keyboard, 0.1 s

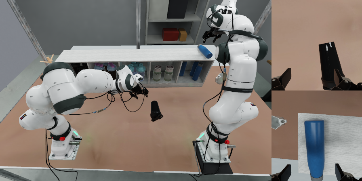R 646 520 1131, -2 99 17, -99 0 -11, 89. L 49 815 740, 44 89 5, 89 -43 -17, 88. Camera 967, -1 70 71, 100 1 0

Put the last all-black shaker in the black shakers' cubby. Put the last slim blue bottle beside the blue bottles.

L> d12 s5 k1 q1
